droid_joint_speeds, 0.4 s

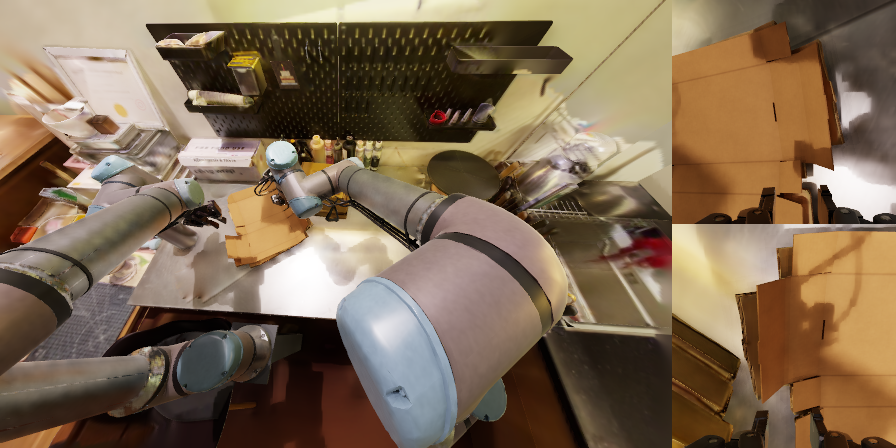R joints 124 -62 90 -134 -89 6, 516 220 136, 23 18 -96, -50 87 4, 32. L joints 109 -88 119 -118 -110 -5, 406 480 137, 7 -35 -94, -40 85 -34, 32. Camera 76 1 748, 49 5 -87, 7 -100 -2

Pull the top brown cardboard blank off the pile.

[0.00, -0.01, 0.01, 0.00, 0.00, 0.00, 0.63, -0.01, 0.00, 0.00, 0.00, 0.01, 0.01, 0.64]
